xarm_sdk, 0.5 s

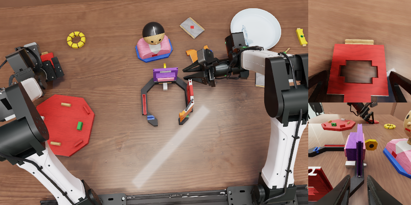R 402 -64 52, 1 96 -27, 100 -1 0, 26. L 479 439 14, 68 17 -72, 25 -97 1, 92. Camera 30 52 850, 33 0 -94, -6 -100 -2
right.set_servo_cartesian([401.7, -64.4, 52.1, 179.1, -74.5, 90.3])
right.set_gripper_position(234)
left.set_servo_cartesian([479.0, 438.9, 14.4, 179.4, -44.1, 14.8])
left.set_gripper_position(840)

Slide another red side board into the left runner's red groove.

right.set_servo_cartesian([401.6, -64.5, 52.0, 179.2, -74.5, 90.2])
right.set_gripper_position(228)
left.set_servo_cartesian([499.7, 443.5, 16.0, 179.5, -45.7, 14.7])
left.set_gripper_position(850)
